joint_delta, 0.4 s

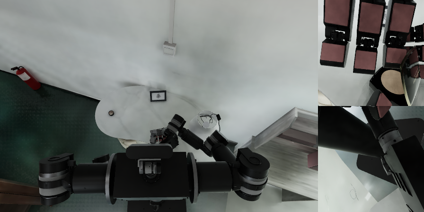R joints 144 -100 -140 -80 23 99 45, 279 -22 182, -27 76 -59, 12 -58 -81, 117, tips -36 85 168, 68 209 225, 64 237 201, 67 255 167. L joints 59 111 163 42 88 -13 123, 383 -81 25, 12 -31 -94, -94 27 -20, 56, tips -26 -98 156, -4 -169 177, -31 -177 144, -31 -193 115. Camera -117 -38 1552, 48 0 -88, -1 -100 -1

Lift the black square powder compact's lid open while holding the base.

R497570518446608491391499t500500500i500500500m500500500r501500500 L500500500500500500500499t500500500i500500500m499501499r500500500
